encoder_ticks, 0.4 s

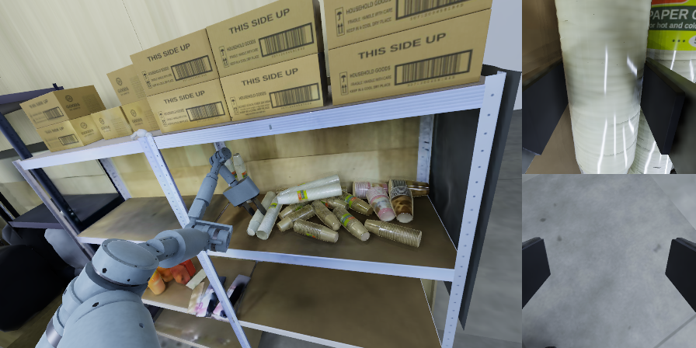R joints 114 -76 -88 -78 16 51 -6, 564 -420 -286, 57 -2 -82, 0 -100 3, 88. L joints -143 -46 70 -61 -47 109 -5, 541 798 35, 24 -35 -91, 47 -78 42, 47. Base. Head 54 32. Camera 145 33 613, 47 78 -41, 77 -59 -24
3348,1182,1051,1162,2226,2627,1974,88,422,1519,2849,1357,1510,3291,1993,47,0,0,2048,2667,2413

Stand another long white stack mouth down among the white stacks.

3348,1182,1051,1162,2226,2627,1974,87,422,1519,2849,1357,1510,3291,1993,40,0,0,2048,2666,2413
